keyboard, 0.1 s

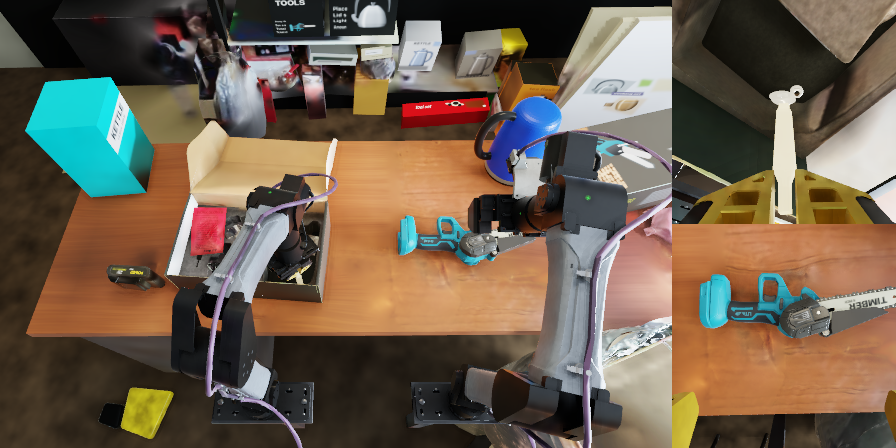R 292 618 358, 0 89 45, 100 2 -2, 93. L -106 794 335, 4 100 -6, 81 0 59, 6. Camera 923, -2 87 49, 100 2 0

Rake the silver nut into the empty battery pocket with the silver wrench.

L> x6
